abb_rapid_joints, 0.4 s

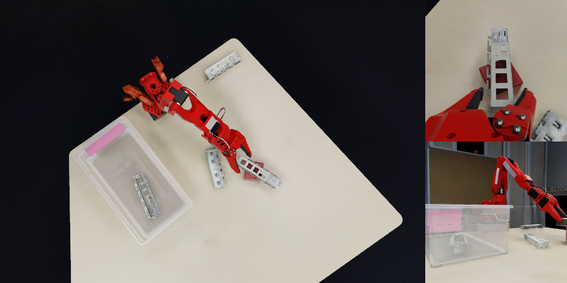R joints -23 10 41 -9 -88, 265 97 69, 68 29 -67, 39 -92 0, 45. Camera 378 -87 1436, -15 10 -98, 56 83 0
MoveAbsJ [-22.7,10.4,41.1,-8.8,-87.5], vmax, fine, tool0;
g_MoveTo 45.3;

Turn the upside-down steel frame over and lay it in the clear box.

MoveAbsJ [-22.2,22.1,52.2,-48.8,-87.1], vmax, fine, tool0;
g_MoveTo 45.8;
